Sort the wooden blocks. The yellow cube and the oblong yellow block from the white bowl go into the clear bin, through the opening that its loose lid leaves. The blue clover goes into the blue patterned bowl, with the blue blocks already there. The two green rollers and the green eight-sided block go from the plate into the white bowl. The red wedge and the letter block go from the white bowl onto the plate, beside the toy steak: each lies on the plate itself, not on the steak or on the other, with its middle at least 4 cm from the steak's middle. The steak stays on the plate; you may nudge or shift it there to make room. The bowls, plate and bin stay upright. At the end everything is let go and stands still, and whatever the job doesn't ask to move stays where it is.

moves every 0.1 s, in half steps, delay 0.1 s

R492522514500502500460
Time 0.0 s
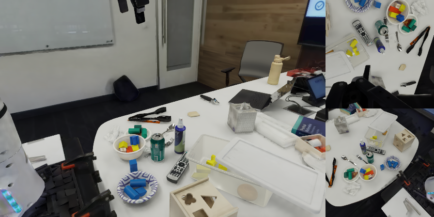C526 R482507392507594533446475581088e369455316

R486546527498504500460
R474588551496510503462
R462618572497516505472
R454640585495520507482
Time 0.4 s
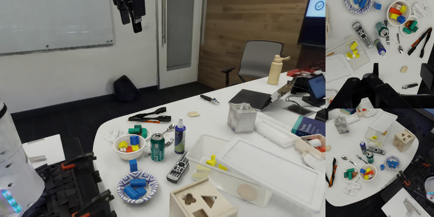C526 R480514395507595531448476582061e369455317

R452650588495524507492
R452650588493526507500
R454648587494530509500
R454648587494530509500
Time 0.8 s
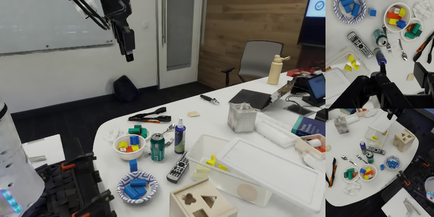C526 R474533406506596527456478587047e371453320

R456646587494532511500
R456648587494532513500
R459650588494532513500
R461654588494530513500
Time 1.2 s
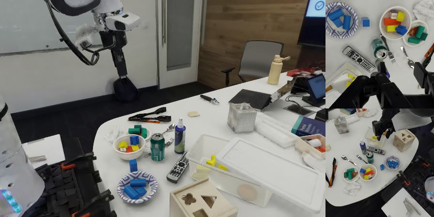C526 R466557420506597522472481594047e381447332

R461656588497530515500
R461662588497530515500
R463664590497528515500
R467666591498524514500
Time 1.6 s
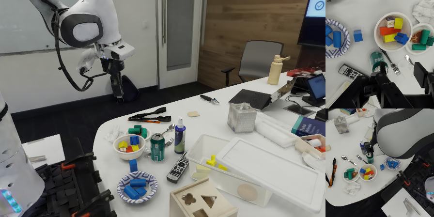C526 R459579430504598518486482597047e399444348

R473672590498522514500
R482672582500516512500
R485672576500512510500
R492650560499506506500
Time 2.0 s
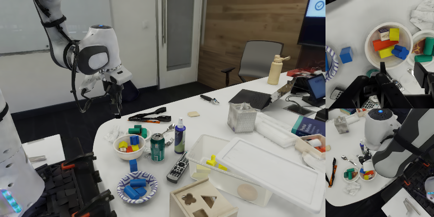C526 R454602441501599517496483598047e421449368

R496626549
R503590538
R507562529
R510534521
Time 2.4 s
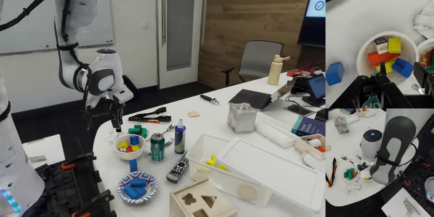C526 R452619446499599516497484599047e432460384

R510514512
R508504509
R507498507
R505496505
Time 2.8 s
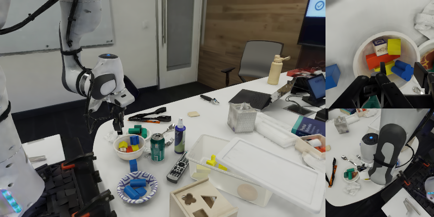C526 R453624448499599516498484599047e434464388

R505498505
R503498504
hold
hold
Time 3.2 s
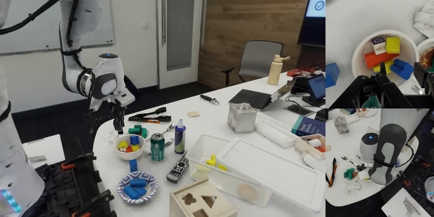C526 R453623448499599517498483599047e434464389

hold
hold
hold
R501526506500494500500
R502554514500488498500
